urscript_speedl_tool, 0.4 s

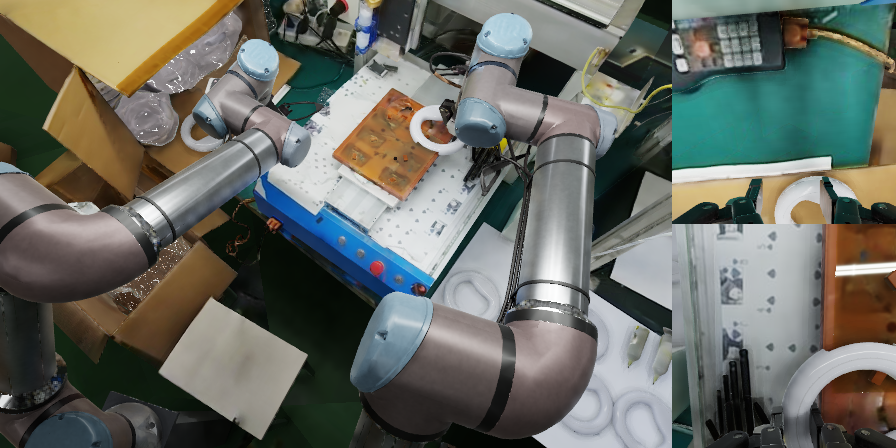R 281 759 546, 8 99 11, -81 0 59, 23. L -229 860 664, -28 93 24, -66 -1 -75, 49. Camera 994, 0 91 41, 100 0 0

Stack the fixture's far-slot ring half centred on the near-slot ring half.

speedl(in_tool([-0.008, -0.001, -0.068, 0.00, 0.00, 0.00]), a=5) # right
rq_move(255) # right
speedl(in_tool([0.000, 0.000, 0.000, 0.00, 0.00, 0.00]), a=5) # left
rq_move(113) # left
